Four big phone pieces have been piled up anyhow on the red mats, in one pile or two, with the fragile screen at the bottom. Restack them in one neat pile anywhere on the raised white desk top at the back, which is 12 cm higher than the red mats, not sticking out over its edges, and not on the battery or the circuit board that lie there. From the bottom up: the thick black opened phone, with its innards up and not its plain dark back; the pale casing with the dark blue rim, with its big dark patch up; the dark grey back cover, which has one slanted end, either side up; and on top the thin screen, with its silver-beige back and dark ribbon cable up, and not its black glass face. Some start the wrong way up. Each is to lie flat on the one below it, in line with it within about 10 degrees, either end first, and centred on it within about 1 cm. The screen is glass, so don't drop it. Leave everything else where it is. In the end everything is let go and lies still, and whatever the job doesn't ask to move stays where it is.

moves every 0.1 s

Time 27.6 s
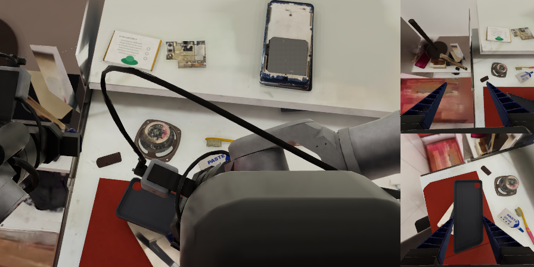C562 R488750352455587521542500591068e576658337 L436731380507574566599500490098e392684284

R523455536500523500490
R522454535501523500490
R523456537501523500490
R525458539501524500490
R529467545501525500490
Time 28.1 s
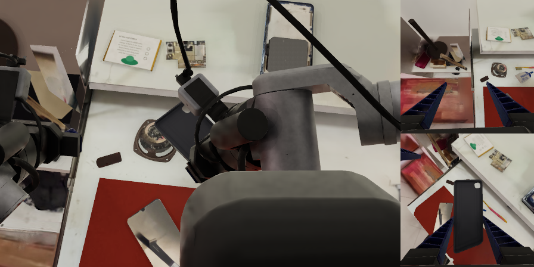C562 R500730369467587536574500567068e582646336 L436731380507574566599500490098e392684284

R531475548501525500490
R534486551501525500490
R535493552501525500490
R537499551500525500490
R536501551500524500490
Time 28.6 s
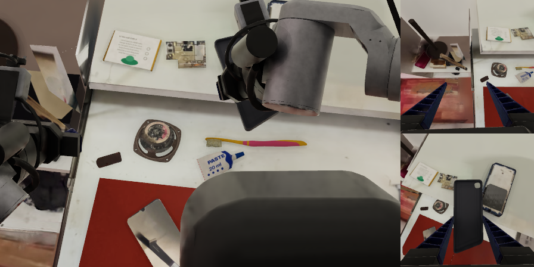C562 R519724397488587548597500524068e581644336 L436731380507574566599500490098e392684284

R537501550500524500490
R536501548500524500490
R531504540500520499490
R526506533500517499490
R515512518500510500490
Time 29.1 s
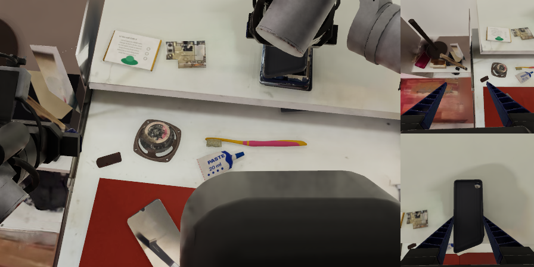C562 R533726417505587549599500489068e572648338 L436731380507574566599500490098e392684284

R507516506500503500490
R502514501
R501508501
R501503501
R501502500
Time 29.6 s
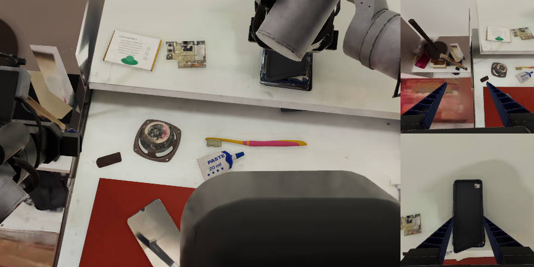C562 R534730418506587549599500488068e571651339 L436731380507574566599500490098e392684284

hold
hold
R501500500500500500523
R501500500500500500523
R501500500500500500516
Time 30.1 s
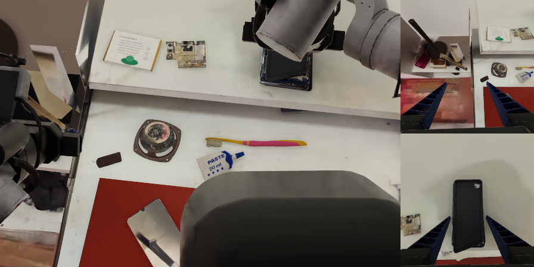C562 R534730418506587549599500488089e571650339 L436731380507574566599500490098e392684284

hold
R501493500
R500486500
R490483487500497500500
R480484473500494500500
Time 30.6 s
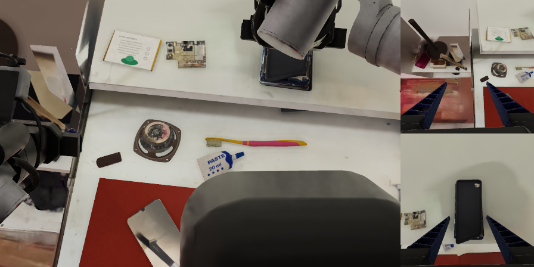C562 R533726416505587549599500489090e573648338 L436731380507574566599500490098e392684284

R469489459500490500500
R463493451500488500500
R461498446500486499500
R463501447500486499500
R465510449500486499500
